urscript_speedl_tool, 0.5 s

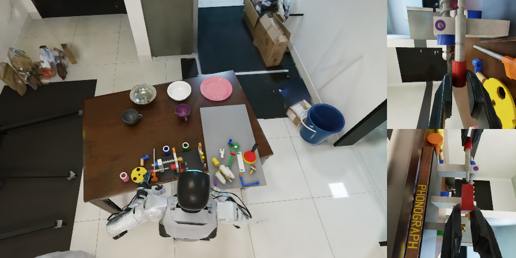R -43 1153 388, -89 2 45, -2 -100 1, 12. L -226 1140 410, 18 16 97, 3 98 -17, 18. Camera 1235, 0 86 51, 100 0 0

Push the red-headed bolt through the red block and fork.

speedl(in_tool([-0.006, 0.006, 0.008, 0.00, 0.00, 0.00]), a=5) # right
rq_move(254) # right
speedl(in_tool([0.000, 0.000, 0.000, 0.00, 0.00, 0.00]), a=5) # left
rq_move(242) # left
